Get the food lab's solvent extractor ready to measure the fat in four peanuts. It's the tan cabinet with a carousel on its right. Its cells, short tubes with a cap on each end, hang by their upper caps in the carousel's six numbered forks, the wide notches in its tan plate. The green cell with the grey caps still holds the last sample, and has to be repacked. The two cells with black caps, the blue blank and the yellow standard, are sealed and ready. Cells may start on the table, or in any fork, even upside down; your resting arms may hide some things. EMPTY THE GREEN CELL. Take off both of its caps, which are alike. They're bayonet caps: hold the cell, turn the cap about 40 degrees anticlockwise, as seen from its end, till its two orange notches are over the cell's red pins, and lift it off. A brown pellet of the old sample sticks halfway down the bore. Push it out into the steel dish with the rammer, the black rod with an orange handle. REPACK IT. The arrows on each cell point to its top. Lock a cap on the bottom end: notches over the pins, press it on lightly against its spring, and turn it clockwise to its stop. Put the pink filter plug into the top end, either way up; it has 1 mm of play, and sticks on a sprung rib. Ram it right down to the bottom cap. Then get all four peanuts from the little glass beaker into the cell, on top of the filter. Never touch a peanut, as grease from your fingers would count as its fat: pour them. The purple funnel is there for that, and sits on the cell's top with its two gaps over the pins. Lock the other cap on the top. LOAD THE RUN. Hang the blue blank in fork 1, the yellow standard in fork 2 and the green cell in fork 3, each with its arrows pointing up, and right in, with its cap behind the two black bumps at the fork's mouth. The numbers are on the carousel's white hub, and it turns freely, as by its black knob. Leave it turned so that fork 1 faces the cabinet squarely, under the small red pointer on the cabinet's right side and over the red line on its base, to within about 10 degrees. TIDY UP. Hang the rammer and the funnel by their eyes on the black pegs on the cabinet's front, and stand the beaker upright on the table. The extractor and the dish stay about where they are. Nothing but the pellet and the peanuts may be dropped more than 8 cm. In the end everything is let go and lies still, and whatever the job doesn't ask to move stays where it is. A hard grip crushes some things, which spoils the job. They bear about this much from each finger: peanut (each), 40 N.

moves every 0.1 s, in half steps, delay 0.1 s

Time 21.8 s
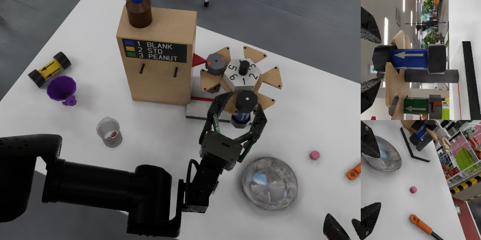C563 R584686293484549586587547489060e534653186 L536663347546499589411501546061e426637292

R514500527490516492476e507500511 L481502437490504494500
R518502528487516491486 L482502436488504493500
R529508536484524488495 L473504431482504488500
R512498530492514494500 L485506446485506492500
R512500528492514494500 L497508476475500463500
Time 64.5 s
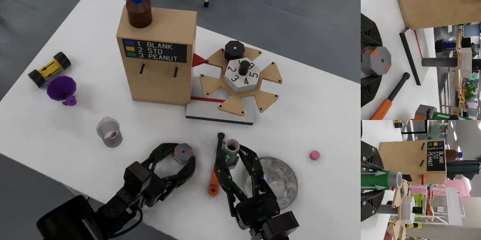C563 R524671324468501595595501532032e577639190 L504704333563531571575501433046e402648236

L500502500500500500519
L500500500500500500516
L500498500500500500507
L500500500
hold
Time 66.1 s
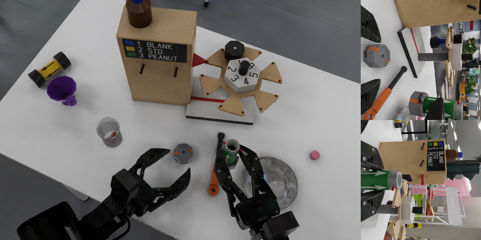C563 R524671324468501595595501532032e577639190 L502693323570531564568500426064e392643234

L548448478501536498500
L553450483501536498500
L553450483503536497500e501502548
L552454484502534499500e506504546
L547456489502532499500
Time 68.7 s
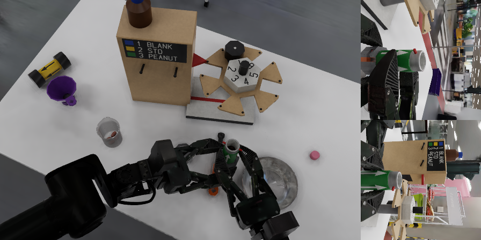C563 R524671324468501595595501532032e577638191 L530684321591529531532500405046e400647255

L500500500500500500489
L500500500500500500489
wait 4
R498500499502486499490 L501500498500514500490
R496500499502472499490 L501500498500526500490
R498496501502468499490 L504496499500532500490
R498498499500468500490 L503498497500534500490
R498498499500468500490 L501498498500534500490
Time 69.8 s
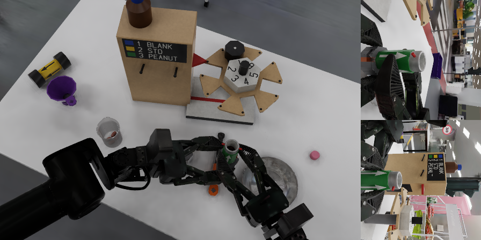C563 R523671323448500585585501552032e580637194 L530684320595529510511499401046e400645262

R498498499502468499490 L501498498500532500490
R501498502502482499490 L502498501502516499490
R503500503 L503498503
R500494500
R500484500
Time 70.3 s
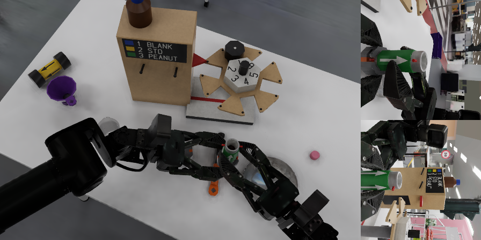C563 R522670323436500577577500564032e581635199 L530684319596529498498499400046e402644269

R500480500
R500488500
R502492499
R506492500
R507488502
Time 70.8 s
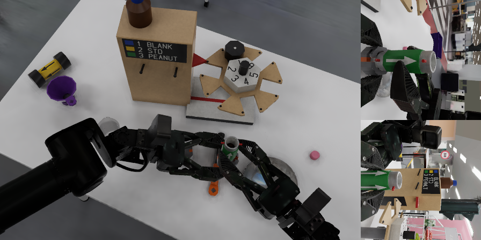C563 R522666323436500577577500564032e583634198 L530684319596529498498499400046e402644269

R507488502
R507490502e501500489
R504494501e499502490
hold
hold
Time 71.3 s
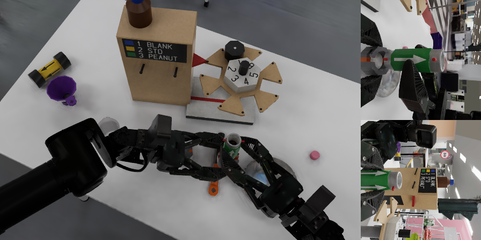C563 R522664323436499577577500564032e583634197 L530684319596529497498499400046e402644269

R504504501
R504504501
R502504499
R502504499
hold
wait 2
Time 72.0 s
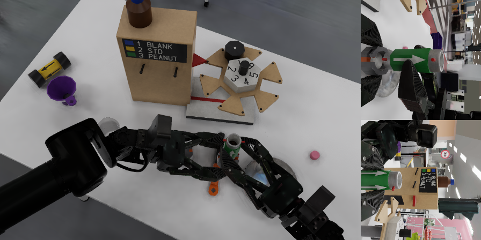C563 R522664323436500577577500564032e583634197 L530684319596529498498499400046e401644267

hold
L470508498500486500490
L443516495500472500490
L452518490499482502490
L454514490498482501490
L439512498500472500490
L443522489499478502490
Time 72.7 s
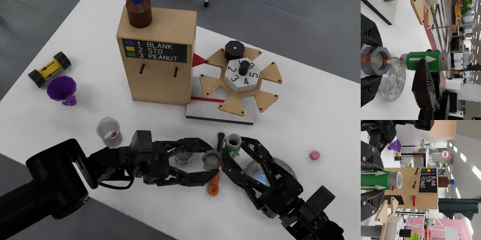C563 R522664323436500577577500564032e583634197 L520686319595528516517500401046e393642258

L445516490501476502490
L434516495502470499490
L445520488498478501490
L445520490499476502490e485488438
L441514496500472500490e489488430
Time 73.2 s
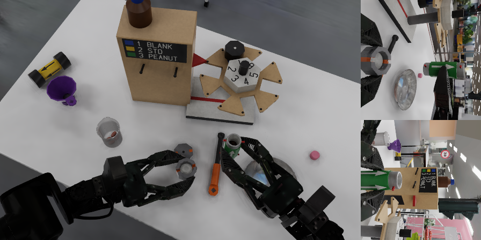C563 R522664323436500577577500564032e583634197 L505691317588529538539500408046e385639244

L447518490498476501490
L459522495500482500490
L472526495500488500490
L474534497499490502490
L479524500500492500490
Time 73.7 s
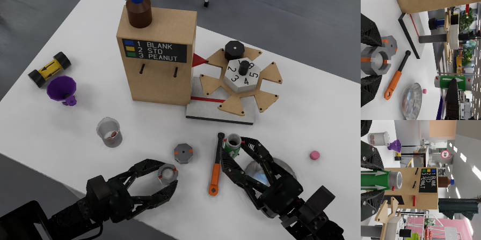C563 R522664323436500577577500564032e583634197 L494696316580529553555501417046e384637232

L489522499
L496520499
L500516500
L500514500
L502516499
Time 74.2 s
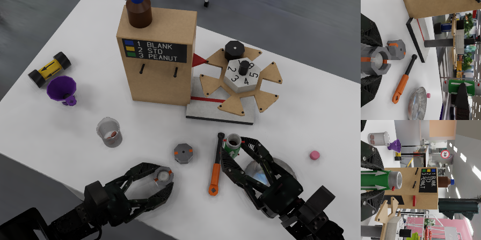C563 R522664323436500577577500564032e583634197 L492700315579528555557500418046e386638231

L502514499
L502512499
L502508499
L502504499
hold
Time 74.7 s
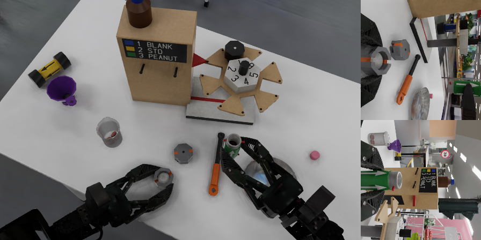C563 R522664323436500577577500564032e583634197 L492703316579529555557500418046e387639231

hold
L502500499500500500519
L502500499500500500519
L500500500500500500516
L500500500501500502507
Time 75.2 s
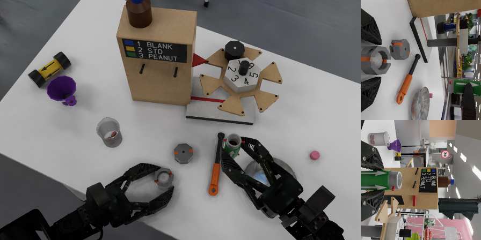C563 R522664323436500577577500564032e583634197 L493703315579528555557500418062e387639231

hold
hold
hold
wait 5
R524514496495508495490 L482482486
R549530489487514491490 L461464471
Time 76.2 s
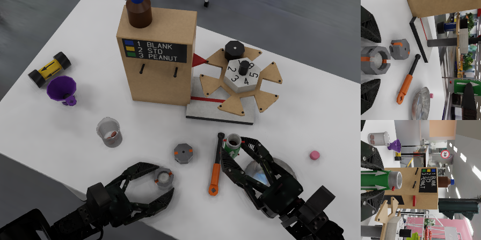C563 R524665323438501578578500562032e584633195 L492701314579529555557501418064e385637230

R554534485487514491490 L454460469
R552532486488514493490 L479464468498500509472
R556536485485516492490 L499470465497500519472
R560538484485516490490 L512462461498500521478
R534522489492510494490 L508474477499500511491
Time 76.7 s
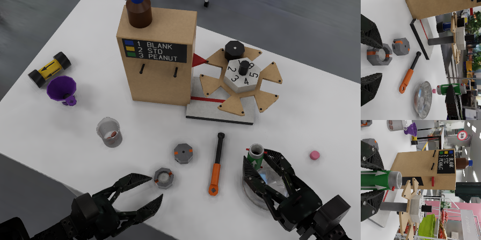C563 R539675319451517585587500550032e589628189 L487694305574540554557506418039e376628227

R535522490492510494490e503494481 L518476474499502513500
R548532487488514493490 L522482467498502523500
R555532487487514491490 L532470464497502519500
R527516493493508496490 L534470464498502523500e523522492
R506502498 L538468458497502528500e541542497
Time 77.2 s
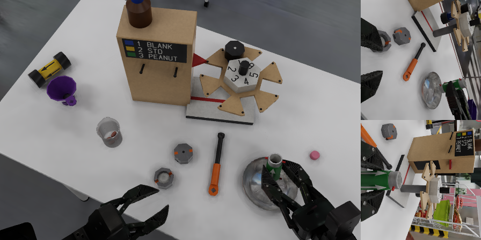C563 R550681317460526588591499542032e591625185 L491691297565555552553516417036e375627231

L532468474526526534500
L521478494555554543500
L506496498564564553500
L510498491562564553500
L509498489562564551500
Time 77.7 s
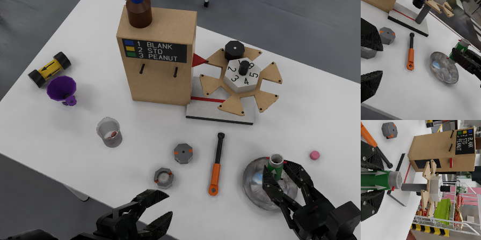C563 R549681317460526588591499541032e591624185 L494686295561559553503565424036e377630252

L507504488562564553500
L501508489563564555500
L502506491565566557500
L499508496570568559500
L494508502570566559500
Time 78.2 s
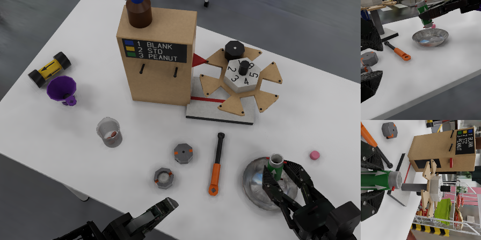C563 R549681317460527588591499541032e591624185 L496686293563559551438577488036e382627274

L514500521536538546500
L539488537503512534500e536508540
L568466543493506529500
L569466547494506531500
L549470534498506515500
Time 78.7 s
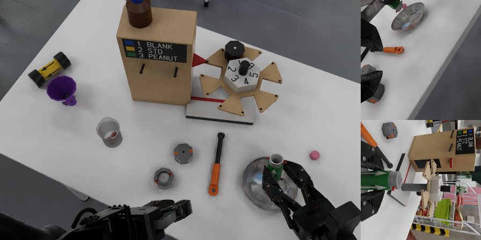C563 R549681317460527588591499541032e591624185 L504686299547577544413548510036e390626286

L547472535498504515500
L549482534494506531500
L551472534498504517500
L547478535497504518500
L544492531492506531500
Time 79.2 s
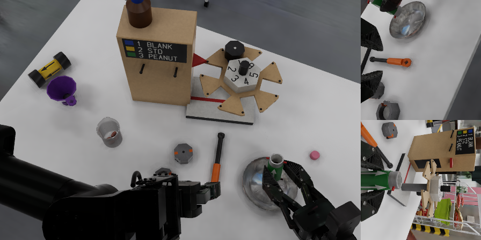C563 R549681317460527588591499541032e591624185 L512682304535585539406533512036e406627296

L544478533498504517500
L530500525497504518500
L516524520490506525500
L519514524493504521500
L512514520495502514500
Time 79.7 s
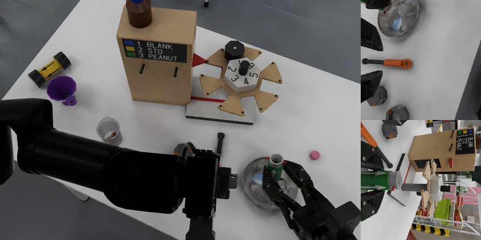C563 R549681317460527588591499541032e591624185 L519684310517593531402513515036e423625303

L507518511497504511500
L502518508496502509500
L504514505496502507500e518482514
L502512506498502507500e517478516
L502510508500502506500
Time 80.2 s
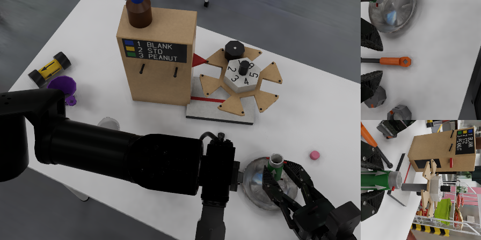C563 R549681317460527588591499541032e591624185 L520689312509596527402505517036e429623305

L503512503498502507500
L503510503498502507500
L503506503
Le507486509
Le505486509
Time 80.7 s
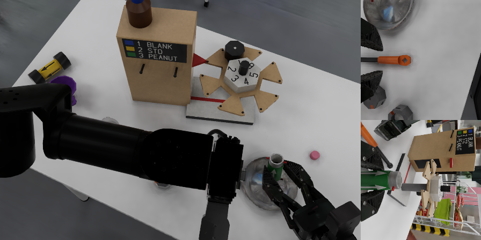C563 R549681317460527588591499541032e591624185 L520691312505597525402501518036e432621307

hold
hold
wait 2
L502518508
L506534513
L501540512
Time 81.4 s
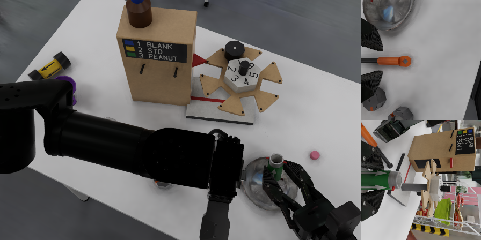C563 R549681317460527588591499541032e591624185 L521694315506596526402501518036e433620307

L501530504
L501524504
L502522501
L499522502
L500520500
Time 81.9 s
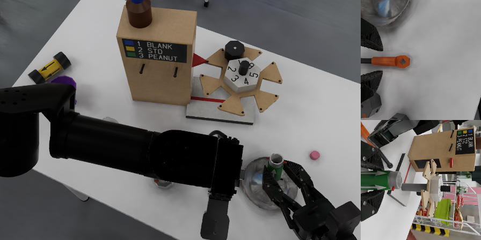C563 R549681317460527588591499541032e591624185 L522700316505596526402501518036e434621306

L501516502e507496502
L500516500e507494502
L499512504
L501512502
L502508501500500500472
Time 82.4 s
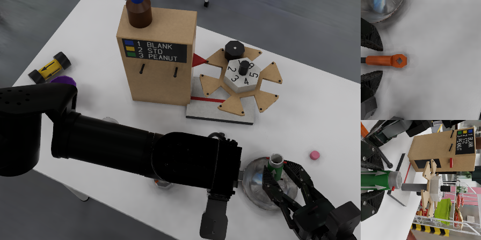C563 R549681317460527588591499541032e591624185 L521703317505596526402501518036e434621306

L502504499500500500472
L499502498500500500479
L499502498500502500491
L499502498500502500491
L499502498501500502491
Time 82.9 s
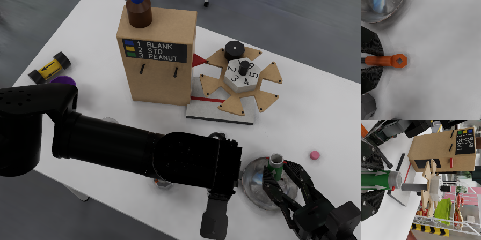C563 R549681317460527588591499541032e591624185 L522704317506596526402501518018e435621306

hold
hold
hold
hold
L500482500
L498462501
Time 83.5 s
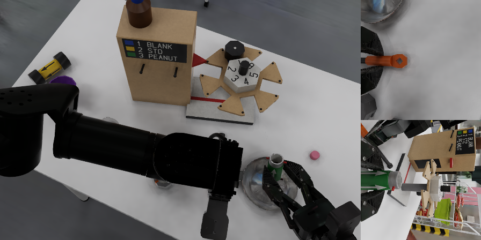C563 R549681317460527588591499541032e591624185 L521703316504597526402500518018e435620307

L503446503
L504444505
R496498499 L504464505
R491496498 L504484507
R493498498 L495474483501496487490
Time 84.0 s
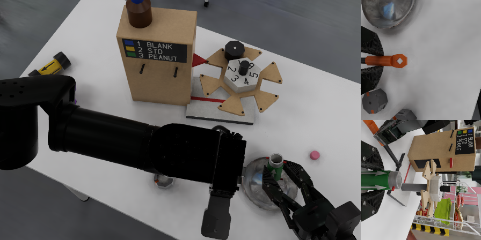C563 R549681317461527588591499541032e591624185 L521695316505597526402500518018e433618308

L491454461502494477490
L491462459500496479490
L491460459500498479490
L490452455501496475490e446500492
L489454453499496475490e450500491
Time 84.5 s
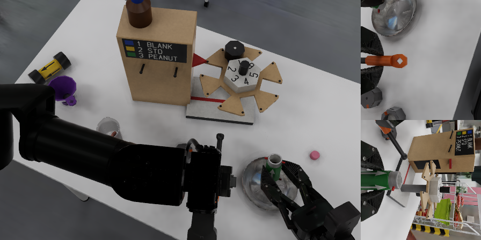C563 R548681317460526588591499541032e591624184 L519684306522593528403519514018e421620306

L487456452499496475490
L486452450501494473490
L488458449500496477490
L492452457499496473490
L496440464499494465490
